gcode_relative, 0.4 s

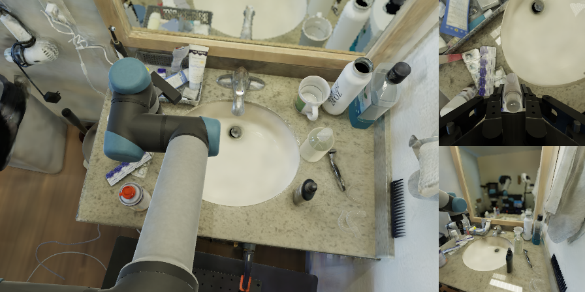R 490 153 146, 0 0 -100, -59 -81 0, 26. Camera 186 -56 1014, 30 3 -95, 11 -99 0

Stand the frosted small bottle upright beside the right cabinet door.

G91 G1 X-21.1 Y-136.5 Z-10.5 A0.1 B-0.1 C4.3 S0.0
